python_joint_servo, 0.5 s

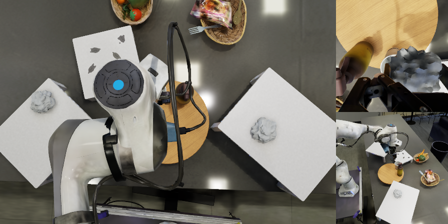R joints 10 -11 1 -124 0 117 0, 500 99 252, 5 1 -100, -17 99 0, 75. Camera 425 20 899, 8 2 -100, 8 -100 -1
arm.servo_j([0.173, -0.186, 0.019, -2.171, 0.009, 2.038, -0.003])
arm.gripper.move(0.075)

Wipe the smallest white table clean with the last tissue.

arm.servo_j([0.214, 0.415, 0.057, -1.562, -0.016, 1.975, -0.059])
arm.gripper.move(0.035)
